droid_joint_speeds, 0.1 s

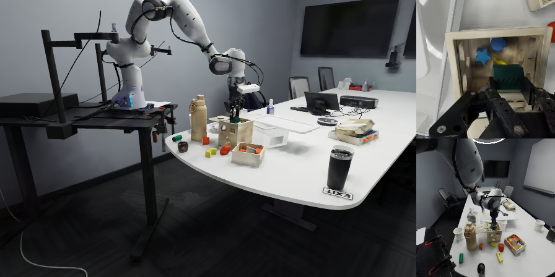R joints -37 41 26 -110 -27 145 -133, 603 -112 163, 0 3 -100, -67 -74 -2, 40. Camera 612 -1441 490, -11 94 -32, 99 11 0

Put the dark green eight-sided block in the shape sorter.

[0.04, 0.06, -0.04, 0.02, -0.05, 0.06, 0.02, 1.00]
